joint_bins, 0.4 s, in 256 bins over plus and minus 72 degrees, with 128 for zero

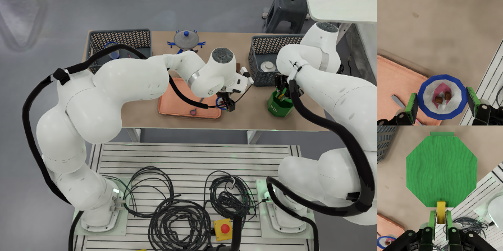R joints -13 -28 15 -146 14 112 46, 365 -363 147, -9 11 -99, -78 -63 0, 12. L joints -45 17 -10 -110 4 136 6, 373 -134 77, 7 -14 -99, -89 -46 0, 74. Camera -226 25 1047, 45 0 -89, 1 -100 1

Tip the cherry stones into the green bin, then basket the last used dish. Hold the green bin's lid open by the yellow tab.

123 158 113 161 138 92 113 1 116 140 128 151 134 120 106 106
